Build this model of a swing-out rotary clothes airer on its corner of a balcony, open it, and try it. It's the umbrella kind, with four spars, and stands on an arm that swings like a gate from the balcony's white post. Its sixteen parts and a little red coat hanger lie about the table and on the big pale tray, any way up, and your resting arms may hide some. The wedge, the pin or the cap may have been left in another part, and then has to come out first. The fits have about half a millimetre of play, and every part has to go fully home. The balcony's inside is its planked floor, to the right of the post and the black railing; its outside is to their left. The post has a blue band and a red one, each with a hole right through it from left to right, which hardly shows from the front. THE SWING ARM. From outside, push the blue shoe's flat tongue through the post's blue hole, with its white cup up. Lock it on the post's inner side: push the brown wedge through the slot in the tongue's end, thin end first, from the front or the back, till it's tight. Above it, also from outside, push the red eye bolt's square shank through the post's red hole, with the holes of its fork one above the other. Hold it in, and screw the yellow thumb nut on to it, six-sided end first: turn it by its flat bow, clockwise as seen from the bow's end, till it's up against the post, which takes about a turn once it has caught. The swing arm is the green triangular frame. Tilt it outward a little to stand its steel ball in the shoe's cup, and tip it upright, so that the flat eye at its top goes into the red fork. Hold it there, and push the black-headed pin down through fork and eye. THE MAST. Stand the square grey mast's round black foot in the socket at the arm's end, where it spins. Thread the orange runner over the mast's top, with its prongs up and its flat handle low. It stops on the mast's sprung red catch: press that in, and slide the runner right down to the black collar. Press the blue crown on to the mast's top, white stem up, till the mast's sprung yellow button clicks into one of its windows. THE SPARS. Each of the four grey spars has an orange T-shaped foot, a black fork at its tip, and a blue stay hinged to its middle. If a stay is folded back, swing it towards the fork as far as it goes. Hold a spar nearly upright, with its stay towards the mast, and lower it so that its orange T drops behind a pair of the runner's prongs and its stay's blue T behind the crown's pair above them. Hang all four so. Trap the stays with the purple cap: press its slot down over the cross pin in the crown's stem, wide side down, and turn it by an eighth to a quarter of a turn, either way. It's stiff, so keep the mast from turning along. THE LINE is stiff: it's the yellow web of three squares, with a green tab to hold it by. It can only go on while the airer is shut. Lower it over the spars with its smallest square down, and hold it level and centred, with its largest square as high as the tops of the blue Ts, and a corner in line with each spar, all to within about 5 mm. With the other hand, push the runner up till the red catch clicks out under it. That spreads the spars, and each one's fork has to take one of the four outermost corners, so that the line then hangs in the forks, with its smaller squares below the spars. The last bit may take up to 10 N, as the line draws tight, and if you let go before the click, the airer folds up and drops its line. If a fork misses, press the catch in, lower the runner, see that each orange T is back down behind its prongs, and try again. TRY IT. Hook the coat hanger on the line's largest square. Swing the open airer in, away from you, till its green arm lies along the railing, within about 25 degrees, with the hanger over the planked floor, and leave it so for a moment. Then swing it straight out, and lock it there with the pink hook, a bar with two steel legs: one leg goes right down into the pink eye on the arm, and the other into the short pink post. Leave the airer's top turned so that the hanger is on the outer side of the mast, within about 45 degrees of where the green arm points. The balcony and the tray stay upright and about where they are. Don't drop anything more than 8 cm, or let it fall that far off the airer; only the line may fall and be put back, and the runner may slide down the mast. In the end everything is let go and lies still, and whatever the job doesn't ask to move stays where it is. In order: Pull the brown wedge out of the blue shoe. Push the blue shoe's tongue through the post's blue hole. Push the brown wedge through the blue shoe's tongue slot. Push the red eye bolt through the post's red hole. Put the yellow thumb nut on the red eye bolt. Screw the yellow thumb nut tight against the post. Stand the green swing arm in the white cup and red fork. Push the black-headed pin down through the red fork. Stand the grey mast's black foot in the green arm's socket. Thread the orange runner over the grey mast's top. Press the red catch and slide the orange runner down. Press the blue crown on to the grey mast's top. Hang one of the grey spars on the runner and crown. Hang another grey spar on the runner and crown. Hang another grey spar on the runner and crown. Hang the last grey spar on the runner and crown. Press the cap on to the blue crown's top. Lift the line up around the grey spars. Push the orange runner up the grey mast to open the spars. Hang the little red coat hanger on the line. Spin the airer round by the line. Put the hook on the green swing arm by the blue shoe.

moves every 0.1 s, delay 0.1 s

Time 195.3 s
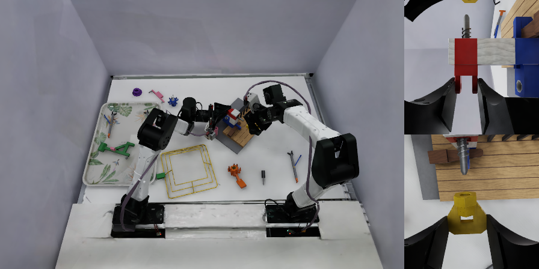C560 R558718385460585533565501576050 L536715409600498496502600500027

R491493512
R494493509500503498490
R497494505500503498490
R499494504500503498490
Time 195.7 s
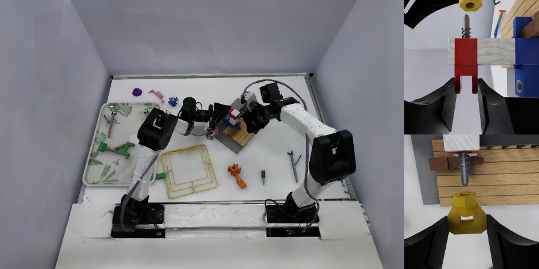C560 R556718387460586533564501577050 L536715409600498496502600500027

R499493504
R499493504
R499493504
R499494504
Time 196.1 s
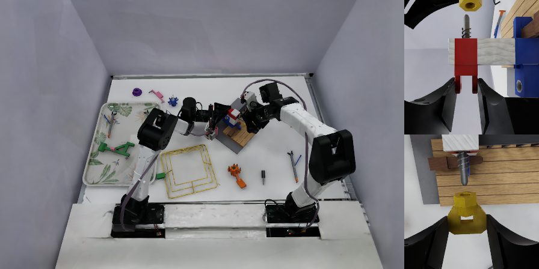C560 R556717387461586533565500576050 L536715409600498496502600500027

R500497502
hold
hold
hold
